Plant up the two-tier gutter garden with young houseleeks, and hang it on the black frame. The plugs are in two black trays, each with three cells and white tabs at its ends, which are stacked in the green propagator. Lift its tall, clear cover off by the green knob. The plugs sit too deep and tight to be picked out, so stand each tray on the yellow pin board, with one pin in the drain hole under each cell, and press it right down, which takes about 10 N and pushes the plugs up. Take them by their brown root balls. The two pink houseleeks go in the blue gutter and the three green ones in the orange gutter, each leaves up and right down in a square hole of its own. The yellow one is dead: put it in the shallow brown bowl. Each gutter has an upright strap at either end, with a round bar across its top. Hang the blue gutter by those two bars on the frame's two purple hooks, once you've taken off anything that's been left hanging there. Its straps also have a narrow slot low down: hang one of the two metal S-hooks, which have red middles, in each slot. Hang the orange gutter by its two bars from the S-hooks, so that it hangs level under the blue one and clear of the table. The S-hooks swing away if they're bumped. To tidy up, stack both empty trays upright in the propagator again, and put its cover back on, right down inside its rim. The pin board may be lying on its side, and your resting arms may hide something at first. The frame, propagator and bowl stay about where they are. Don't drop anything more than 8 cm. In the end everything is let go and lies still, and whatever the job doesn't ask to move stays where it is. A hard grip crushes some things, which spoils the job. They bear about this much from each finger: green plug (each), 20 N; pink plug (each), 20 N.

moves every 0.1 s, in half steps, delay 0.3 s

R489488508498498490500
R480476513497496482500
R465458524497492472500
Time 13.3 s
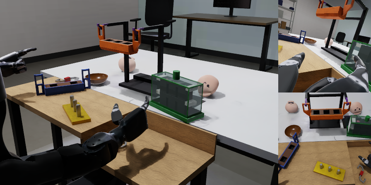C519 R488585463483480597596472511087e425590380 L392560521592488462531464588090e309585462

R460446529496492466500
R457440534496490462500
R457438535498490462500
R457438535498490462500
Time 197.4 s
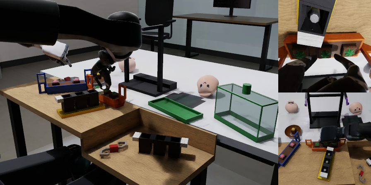C519 R466585510513596525428492569031e488521425 L414582576531579552586500449035e334522537

R483468468483512519500
R480480463477512522500
R478486463475512522500
R476488463475512522500
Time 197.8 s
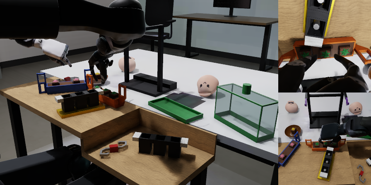C519 R462578505504599515433491574031e490515423 L414582576531579552586500449035e334522537

R475494462477512522510
R478500463479512522510
R486502474486508514507
R490508479489508510515
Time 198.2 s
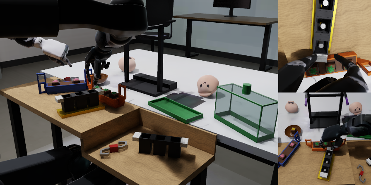C519 R457576497488599498441494580033e491513422 L414582576531579552586500449035e334522537

R489512480489508510515
R489514480489506510509
R491512481491506508500
R494510487493504505500
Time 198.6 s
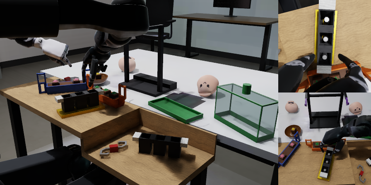C519 R453576492478597490446496584046e491513420 L414582576531579552586500449035e334522537

R494510489495504505500
R492512491497504505500e501522494
R490516491495502505500e499524494
R492518491495502505500
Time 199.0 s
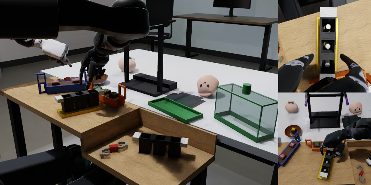C519 R451578489473595486448498586049e492514419 L414582576531579552586500449035e334522537

R495514495
R497508496
R500504498
hold
